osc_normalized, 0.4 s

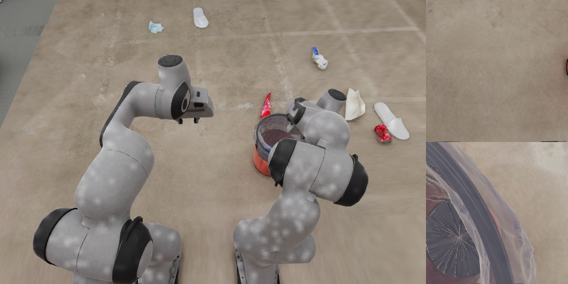R 470 -438 238, -1 9 -100, 0 -100 -9, 7. L 406 78 443, 0 -10 -100, -1 -100 10, 46. Camera -140 -13 1188, 52 0 -85, 1 -100 1

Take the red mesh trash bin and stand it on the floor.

[0.002, -0.001, -0.001, -0.005, -0.011, 0.000, -0.21, 0.000, 0.000, 0.000, 0.000, 0.000, 0.000, -0.19]
